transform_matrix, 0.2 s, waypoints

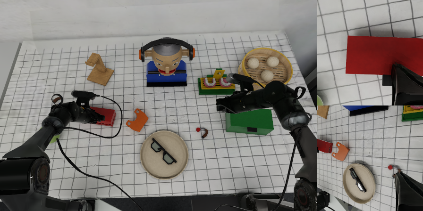R 316 -206 180, 25 46 -85, 6 -89 -46, 0. L 353 287 58, 31 -5 -95, -18 -98 -1, 0. Camera 4 3 857, 44 1 -90, -3 -100 -3
right matrix: 0.965 0.063 0.255 0.316 -0.063 -0.887 0.457 -0.206 0.255 -0.457 -0.852 0.180; gripper: 0.000
left matrix: 0.933 -0.184 0.310 0.353 -0.177 -0.983 -0.052 0.287 0.314 -0.007 -0.949 0.058; gripper: 0.000

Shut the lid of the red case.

right matrix: 0.965 0.063 0.254 0.316 -0.062 -0.887 0.457 -0.205 0.254 -0.457 -0.852 0.180
left matrix: 0.939 -0.167 0.300 0.349 -0.159 -0.986 -0.052 0.288 0.304 0.001 -0.953 0.048
